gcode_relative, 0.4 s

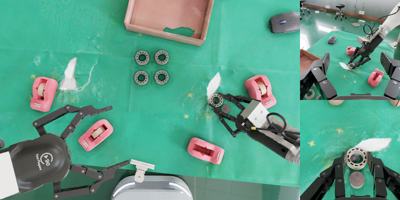R 487 -192 17, 49 59 -65, 77 -63 1, 39. L 413 56 333, 30 -93 -22, -95 -31 4, 88. Camera 451 2 709, 5 1 -100, 1 -100 -1

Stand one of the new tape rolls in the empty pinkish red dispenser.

T1 G91 G1 X-0.2 Y-0.2 Z1.1 A-0.2 B0.2 C0.1 S52.5
T2 G91 G1 X41.4 Y6.1 Z-95.8 A7.3 B2.5 C7.6 S72.5
